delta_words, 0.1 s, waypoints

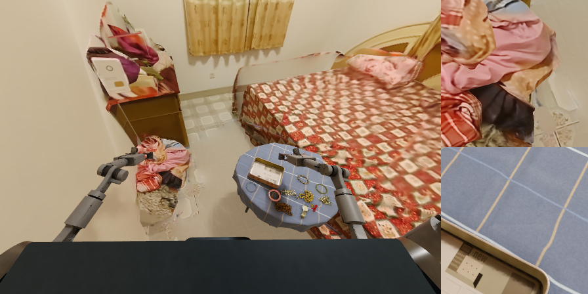R 410 727 553, -4 67 74, 100 2 3, 81. L -447 717 548, -1 66 75, 100 -1 2, 81. Base. Camera 911, 1 77 64, 100 -1 0

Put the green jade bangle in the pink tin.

R down 1 tipaway 0 L right 0 tipaway 0 B508505509
